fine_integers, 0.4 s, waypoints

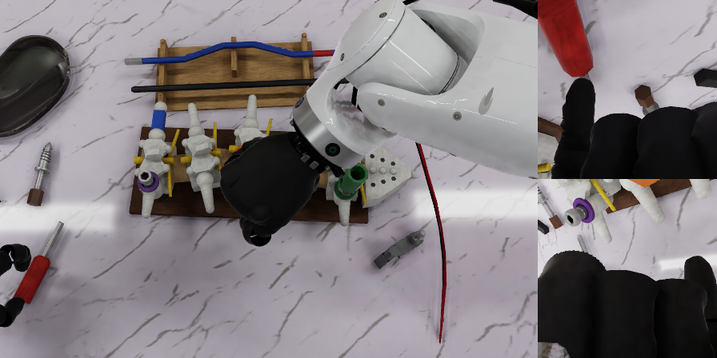R 346 13 123, 12 -2 -99, 41 -91 7, 41, tips -25 -113 211, -14 -165 205, -24 -125 103, -9 -127 94, 10 -120 89. L 256 336 44, 6 -42 -91, 100 8 2, 31, tips -8 139 197, -1 171 190, -15 136 94, 0 136 82, 16 127 79. Camera 151 -2 700, 35 2 -93, 0 -100 -2
34571,1279,12306,30206,6628,1708,4150,-2485,-11343,21100,-1359,-16472,20537,-2422,-12493,10319,-863,-12690,9399,976,-12008,8924,25624,33616,4427,18845,20409,-3909,3110,-778,13910,19746,-149,17139,19025,-1487,13576,9392,25,13550,8239,1590,12652,7936

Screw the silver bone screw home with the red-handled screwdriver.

34612,1295,12319,30198,6560,1652,4481,-2425,-11400,21085,-1321,-16416,20513,-2423,-12493,10318,-864,-12691,9399,974,-12009,8922,24726,32759,4130,9846,22434,-3388,3452,-771,13914,19744,-145,17133,19021,-1487,13577,9392,25,13551,8239,1590,12652,7936
